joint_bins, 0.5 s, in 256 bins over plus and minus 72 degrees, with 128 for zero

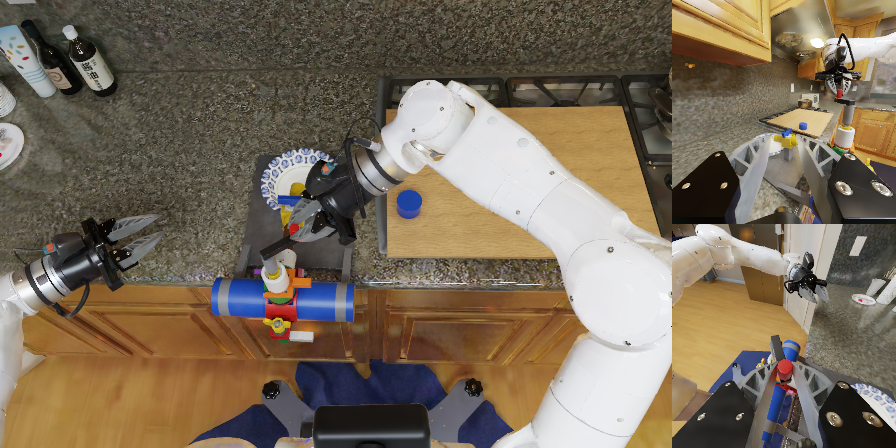R joints 49 -72 -45 -77 104 5 70, 384 114 302, -23 75 -62, 96 29 1, 15. L joints 62 10 -44 -74 -101 -14 -81, 428 366 256, 53 -85 -4, -85 -53 1, 33. Camera -12 0 1031, 49 6 -87, 0 -100 -7

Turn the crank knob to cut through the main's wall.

125 125 128 134 128 128 130 24 128 128 128 128 128 128 128 98
